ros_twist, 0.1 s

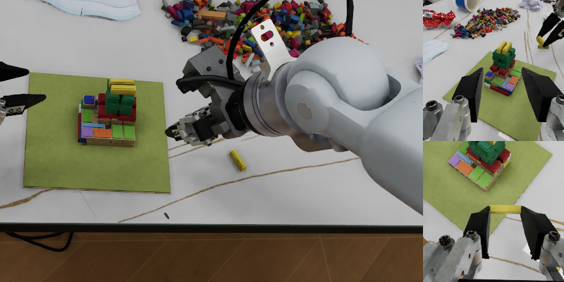R 554 -250 81, 45 30 -84, 55 -84 0, 31. L 575 -59 134, 40 -86 -31, -91 -42 0, 42. Camera -15 -13 854, 55 -28 -78, -16 -96 23

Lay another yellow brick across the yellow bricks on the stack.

right_twist: {linear: {x: 0.088, y: 0.112, z: 0.075}, angular: {x: 0.01, y: 0.02, z: 1.08}}
right_gripper: {position: 0.020}
left_twist: {linear: {x: 0.000, y: 0.000, z: 0.000}, angular: {x: 0.00, y: 0.00, z: 0.00}}
left_gripper: {position: 0.044}
